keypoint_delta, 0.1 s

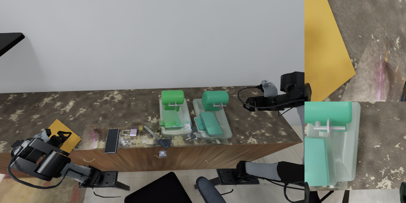R 515 521 374, 2 87 50, 100 -3 1, 98. L -571 741 292, 11 72 69, 69 -55 47, 97. Camera 838, -2 79 62, 100 3 0

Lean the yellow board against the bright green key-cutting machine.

R500500500500500500500500500 L501513476467473525509504497
